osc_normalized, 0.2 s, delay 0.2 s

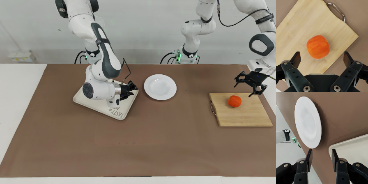R 494 -58 107, -48 58 -66, 35 -56 -75, 41. L 524 575 150, 10 -15 -98, -74 -67 3, 87. Camera 1059 -44 887, -58 1 -81, 0 100 1

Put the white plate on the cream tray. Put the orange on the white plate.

[-0.010, 0.077, -0.060, 0.037, 0.020, 0.025, 0.16, -0.005, 0.026, -0.043, 0.000, -0.018, -0.040, -1.00]
